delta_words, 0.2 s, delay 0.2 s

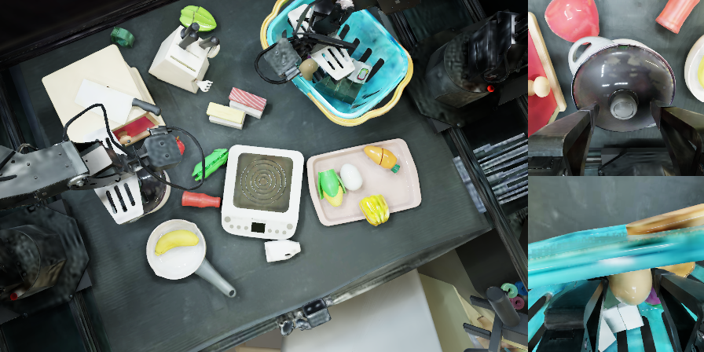R 98 660 300, -12 99 -10, -55 2 83, 38. L -238 625 62, 0 100 0, 41 0 -91, 50. Camera 714, 1 99 12, 100 -1 0

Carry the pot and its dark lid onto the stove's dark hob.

R right 0 tipaway 0 open 15 L right 0 close 50
